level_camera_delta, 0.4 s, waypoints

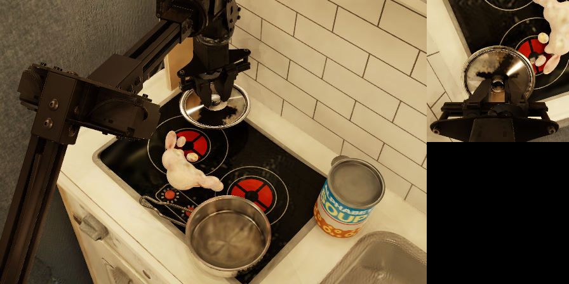R 0 563 518, 1 100 -5, -90 -1 -44, 17. Camera 609, 0 79 61, 100 0 0

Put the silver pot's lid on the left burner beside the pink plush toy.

R494512503505499501483
